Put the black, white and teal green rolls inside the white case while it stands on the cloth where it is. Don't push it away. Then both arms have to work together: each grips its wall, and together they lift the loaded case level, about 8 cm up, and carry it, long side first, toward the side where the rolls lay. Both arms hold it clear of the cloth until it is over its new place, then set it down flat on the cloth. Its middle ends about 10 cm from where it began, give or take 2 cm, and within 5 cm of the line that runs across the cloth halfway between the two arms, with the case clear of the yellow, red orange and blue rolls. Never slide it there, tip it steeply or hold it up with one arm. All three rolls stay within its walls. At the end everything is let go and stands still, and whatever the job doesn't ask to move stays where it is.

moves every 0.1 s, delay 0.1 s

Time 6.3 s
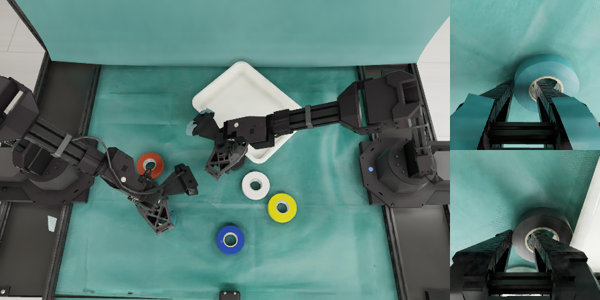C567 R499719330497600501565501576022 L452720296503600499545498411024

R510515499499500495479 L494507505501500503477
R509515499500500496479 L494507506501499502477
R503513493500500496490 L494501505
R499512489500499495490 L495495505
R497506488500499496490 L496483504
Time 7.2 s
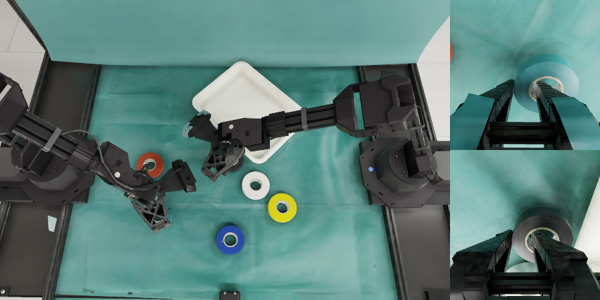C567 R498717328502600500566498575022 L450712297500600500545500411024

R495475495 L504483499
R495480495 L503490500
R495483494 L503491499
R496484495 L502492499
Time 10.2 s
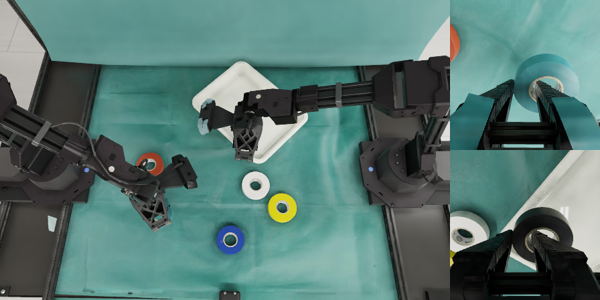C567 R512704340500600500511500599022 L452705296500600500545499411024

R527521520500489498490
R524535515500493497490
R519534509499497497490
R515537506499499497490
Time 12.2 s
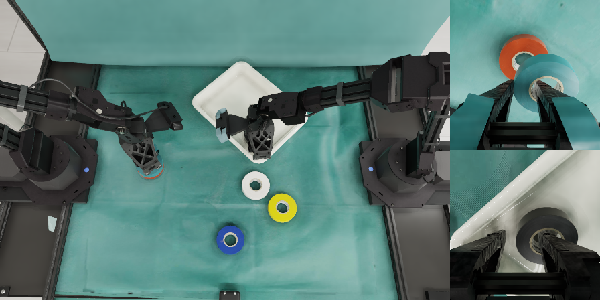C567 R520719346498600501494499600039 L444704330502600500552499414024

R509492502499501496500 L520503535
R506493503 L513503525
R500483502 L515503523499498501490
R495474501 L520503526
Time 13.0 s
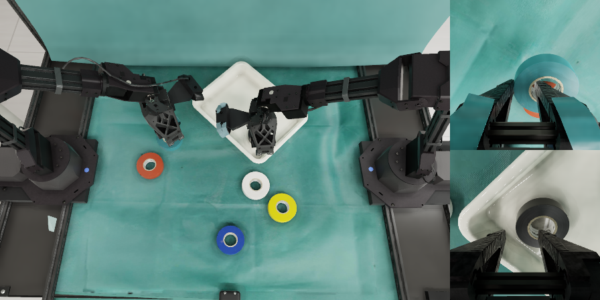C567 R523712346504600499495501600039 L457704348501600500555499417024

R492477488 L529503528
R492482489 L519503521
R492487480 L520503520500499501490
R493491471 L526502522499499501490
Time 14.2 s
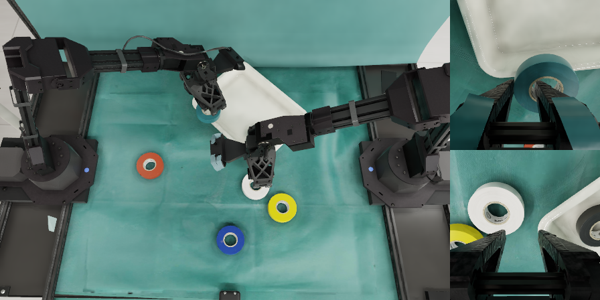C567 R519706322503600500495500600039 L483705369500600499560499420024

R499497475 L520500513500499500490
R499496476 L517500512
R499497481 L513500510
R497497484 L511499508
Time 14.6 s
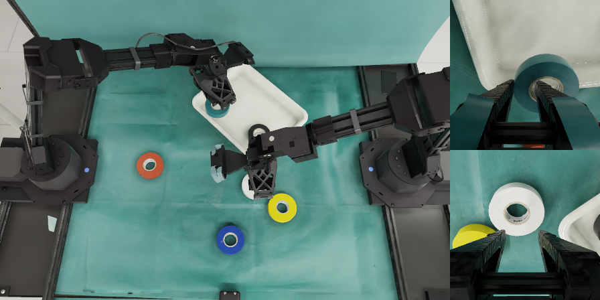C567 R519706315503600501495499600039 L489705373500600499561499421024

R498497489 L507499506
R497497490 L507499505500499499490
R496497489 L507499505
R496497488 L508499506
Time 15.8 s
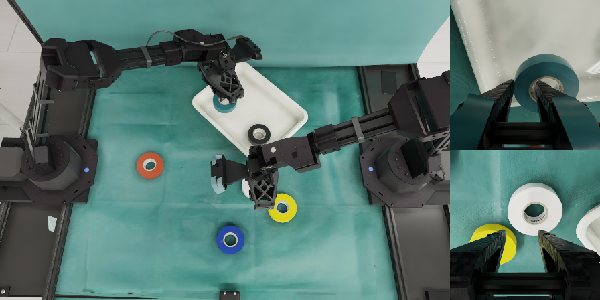C567 R519706309502600501495499600039 L494705377500600499561499421024

R498500496
R499500498
hold
hold
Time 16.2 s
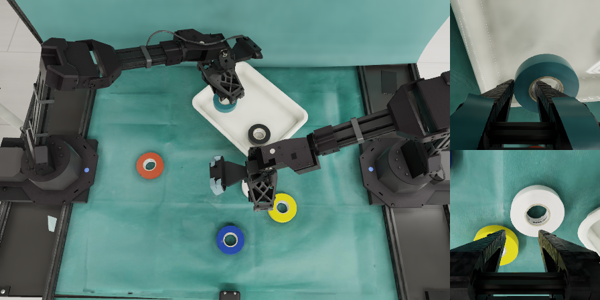C567 R519705308502600501495500600039 L494705377501600499562499421024

hold
R501512499 L499513499
R502523498 L497526499
R505531497 L496536498
R509534498 L494538497
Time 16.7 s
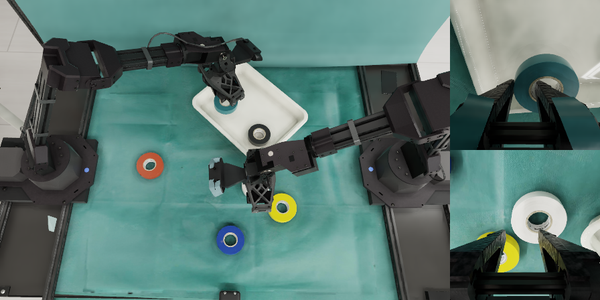C567 R517708308501600500495500600039 L495708377502600500562499421024

R508528499 L495531497
R507523501 L496525498
R507517501 L497516498
R506513501 L496513498
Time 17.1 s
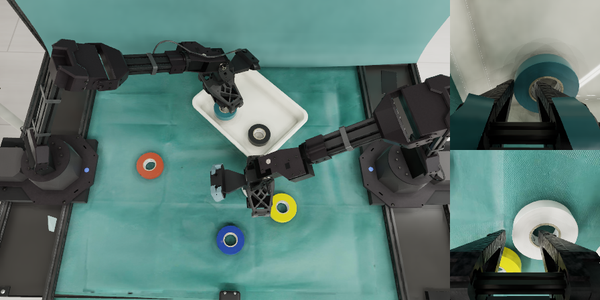C567 R518717307500600500495500600039 L495718377502600500562499421024

R507510501 L496508498500500502516
R507508501 L496506498500500502516
R507506501500500499461 L496504498500500501513
R507506502500500498461 L496505497
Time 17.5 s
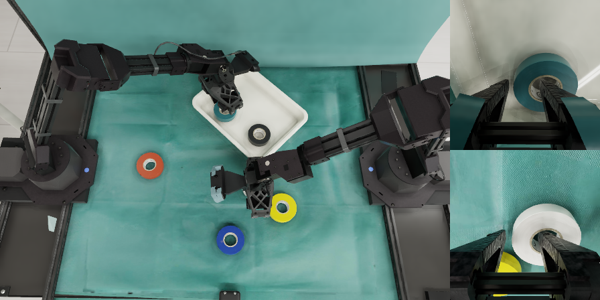C567 R518719307500600500495500600032 L494719377502600500562499421037

R507505501500500498475 L496504497
R507504501501500498475 L497502498
R507504501500500498475 L498502499
R507496501 L499490499
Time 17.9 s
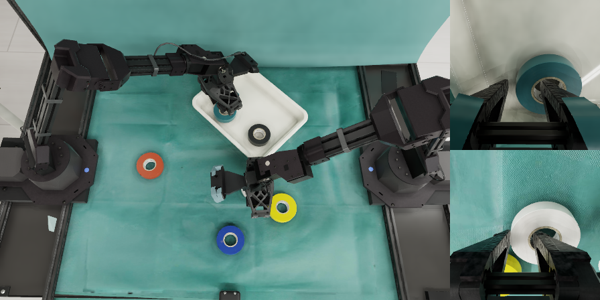C567 R518719307500600500495500600026 L494720377501600500562499421038

R506486501 L499480499
R504475501 L502468499
R499462500 L505457502
R494459500 L505457509501499498500
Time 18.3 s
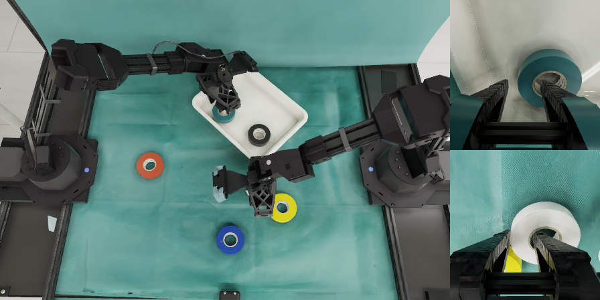C567 R521717307505600500496500600026 L492716376498600498562500421038

R490460499500499504490 L501460517501497497500
R492472500500499504490 L496472524501496497500
R493481500500500503490 L493480527501495497500
R494486500500499503490 L493484525502496497500
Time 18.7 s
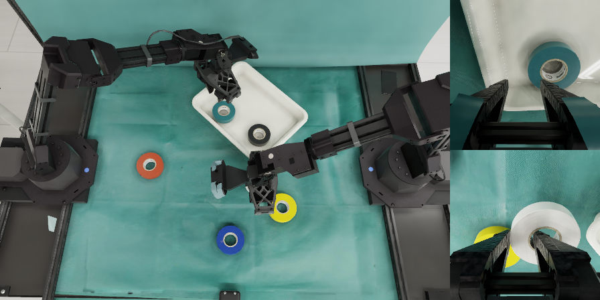C567 R520709307505600501496500600026 L491708381498600498564500423038

R494488499500499503490 L496485520502497497500
R494488500500500504490 L498486517501498497500
R494489500500500504490 L499487513501499497500
R495491500500500503490 L500488512502499497500
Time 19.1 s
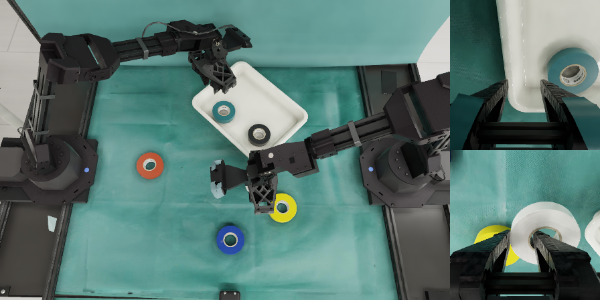C567 R520707307504600501496499600026 L488707387498600498567500426038

R495493499 L500489510501499497500
R498498500 L501488510501499497500
L500488511501499497500
L500488512502499498500
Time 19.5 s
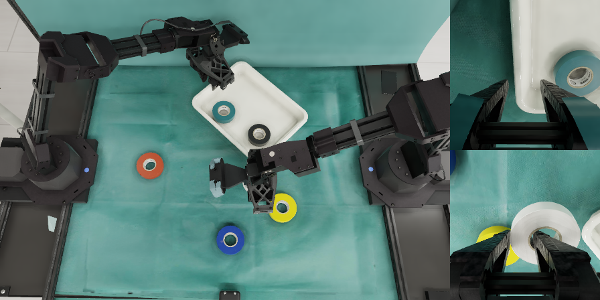C567 R518706307502600501495499600026 L487707389498600498569500427038

L502488509502499497500
L503490505
L503490504
L504491503
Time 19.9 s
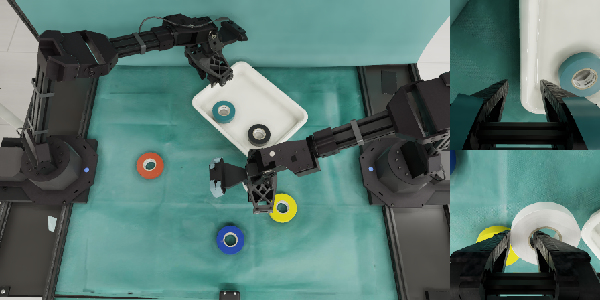C567 R518706307502600501495499600026 L486706391498600498569500428038

L503490503
L503491504
L503491504
L503494503
L501496501
L501498500
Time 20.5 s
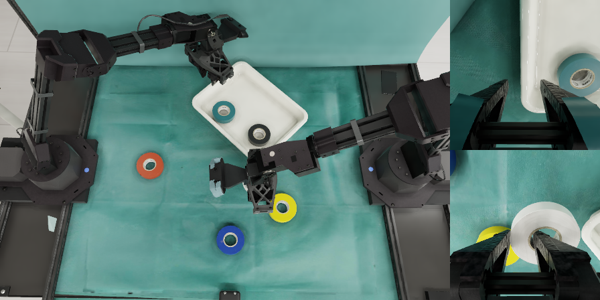C567 R518705307502600501495499600026 L487705392500600499570499428038

hold
hold
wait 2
R502500507500498500490 L502500500
R503499514500497500490 L504500500
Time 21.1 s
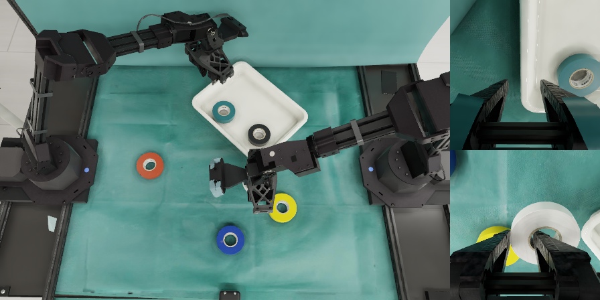C567 R518705307502600501495499600026 L487704392501600500569499428038

R506501528500495500490 L504500500
R509503540500495499490 L502503499
R510503544500496499490 L501504499
R511504545500496498490 L500505498
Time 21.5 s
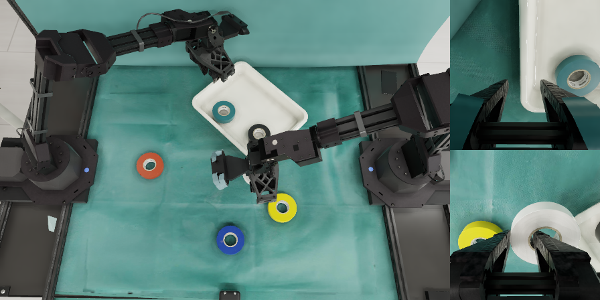C567 R519704315500600500487500599026 L488703392502600500569499428038

R512503544500494498490 L500505498
R512504545500494498490 L500505498
R510504532500497499490 L501505499
R510504533500497499490 L500505499
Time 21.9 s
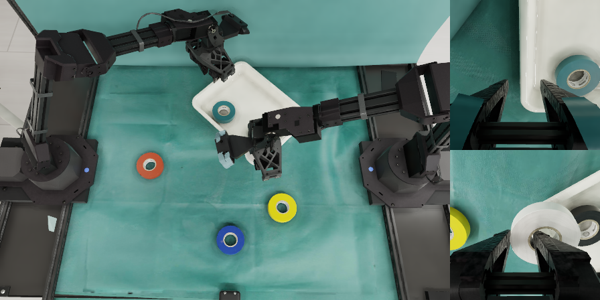C567 R522704329501600500480500598026 L488702392502600500569499428038

R511504536500494499490 L500503499
R512505543500494498490 L500502500
R510504534500497498490 L500502500
R510504533499497498490
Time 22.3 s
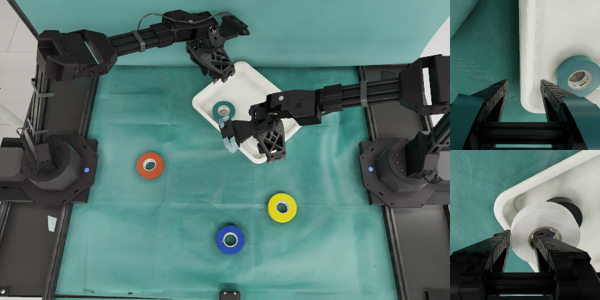C567 R524704340500600501472499596026 L488703392501600500569499428038

R512505534499495498490
R512505542499494498490
R510505533
R509504533499497499490
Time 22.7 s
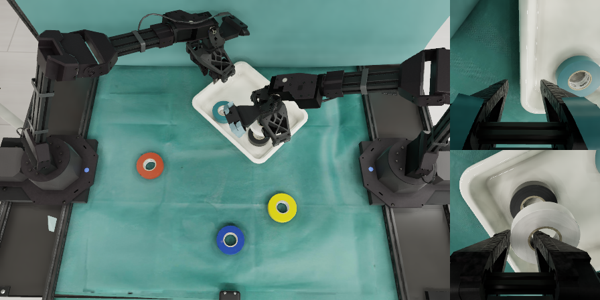C567 R527704351501600501465500594026 L488704392501600500569499428038

R507504535499495499490
R508505538499495499490
R510520534
R512534526499498498490
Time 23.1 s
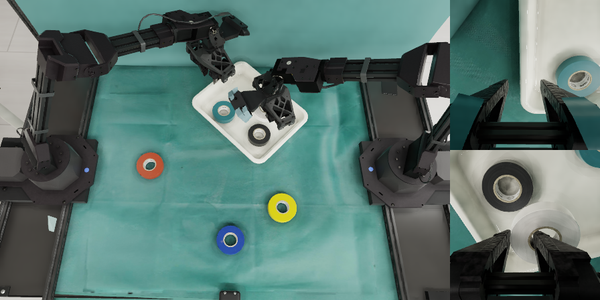C567 R530704362500600501458500591026 L488704392501600500569499428038

R509531516
R512535507498500497490
R512539502498501497490
R511538500498501496490
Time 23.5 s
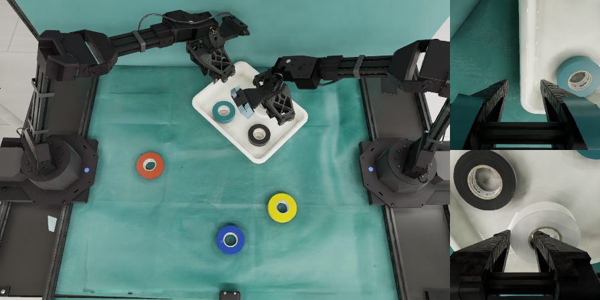C567 R530712367499600501456498590026 L488704392501600500569499428038

R510532500498501497490
R509524501498501497490
R509520500498501497490
R509515501498501497514
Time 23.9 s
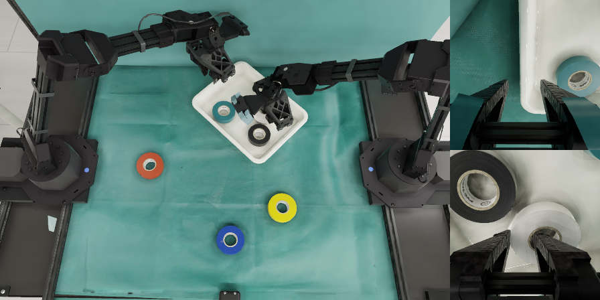C567 R531718367499600501456498590026 L488704392501600500569499428038

R510512500498501496514
R510512500498501496512
R510510501498501496500
R510501500498501497500
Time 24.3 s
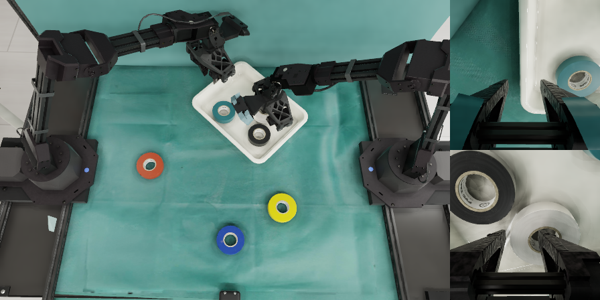C567 R531719367499600501456498590039 L488704392501600500569499428038

R507489500
R505476501
R500464501
R499463498500499500500
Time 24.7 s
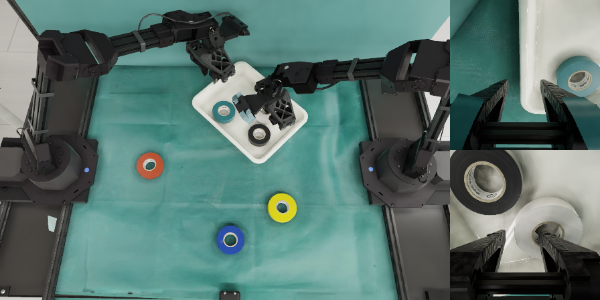C567 R533717366502600500456501590039 L488704392501600500569499428038

R500467494500496501500
R509479482500490501500
R514488474500486501500
R515496473499487500500
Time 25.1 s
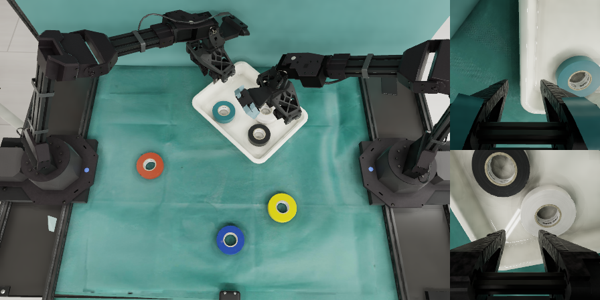C567 R534706365502600500453501588039 L488704392501600500569499428038

R514500476499489499500
R514501479499491499500
R513501481499492499500
R511502483499493499500
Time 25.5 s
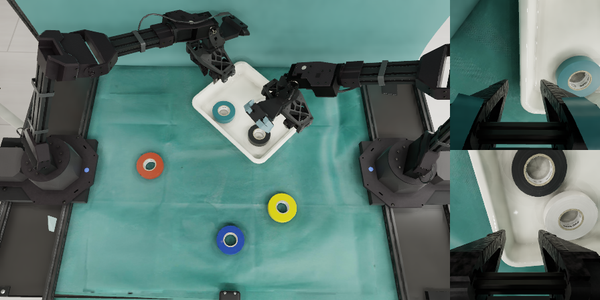C567 R538704357501600500440501580039 L488704392501600500569499428038

R510502485499494499500
R509502488499495499500
R506502492500496499500
R506503492499497499500
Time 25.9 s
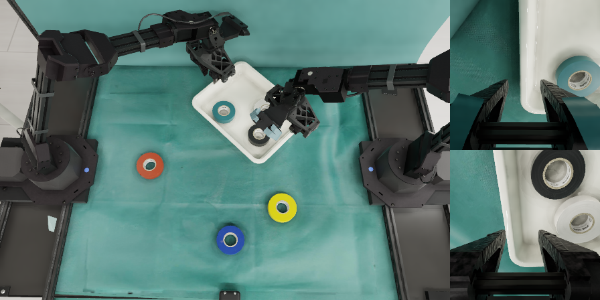C567 R541703353501600501435500576039 L488704392501600500569499428038

R507503491499496499500
R507503490499496499500
R507502490499496499500
R505503492499497499500
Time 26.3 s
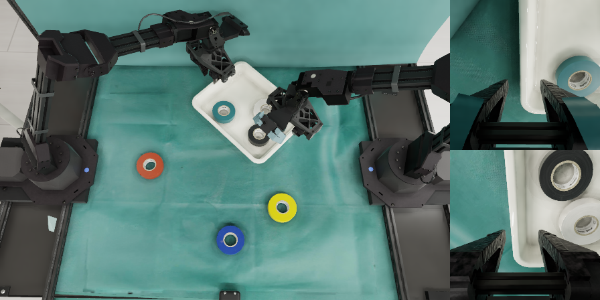C567 R542703351501600501433500574039 L488704392501600500569499428038

R504504495
R503503497
R503503496
R504503496
R503504496
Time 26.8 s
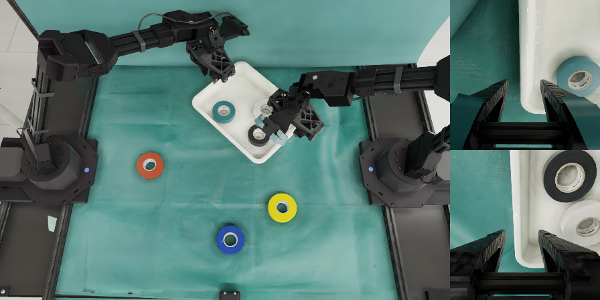C567 R542703350501600500431500572039 L488704392501600500569499428038

R502503497
R502502498
R501502499
hold
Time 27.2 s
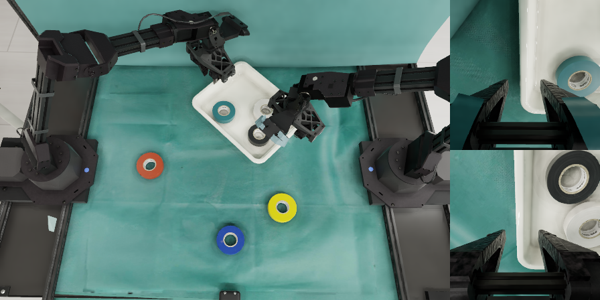C567 R543704350501600500431501572039 L488704392501600500569499428038

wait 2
R501512501 L499512498
R501523502 L499524496
R501528502 L498532495
R501528503 L498533494
R501522503 L498528495
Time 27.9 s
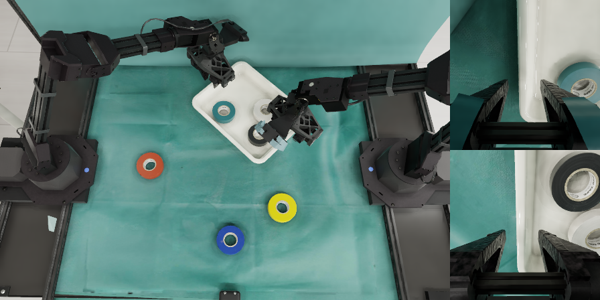C567 R543710349502600500430501572039 L488710392502600500569499428038

R501517503 L498522497
R501511503 L498514497
R501507503 L498510498
R501504502500500500461 L498507497499500501462
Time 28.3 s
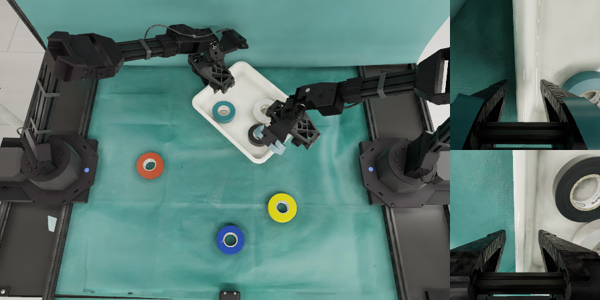C567 R543716349502600500430501571039 L488716392502600500569499428038

R501503502500500499461 L497505498499500501462
R501502503500501500476 L497504498499500501476
R502502502500501499485 L497503499500500501486
R502502502500501499485 L497503499500500501486
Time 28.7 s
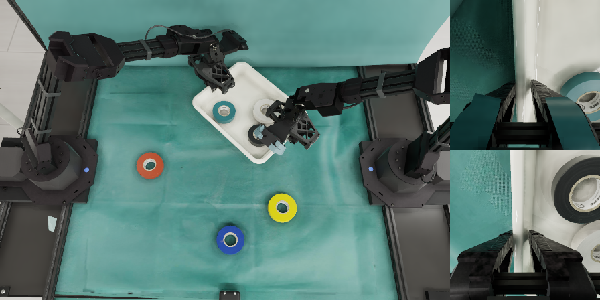C567 R543716349501600500430501571016 L488717391502600500569498428015

R501502502500501499485 L497503499500500501486
R502497502 L498497499
R502491502 L497491499
R500478502 L498479499
R500466502 L498465501
R498456502 L498452505
R497453502 L499447506
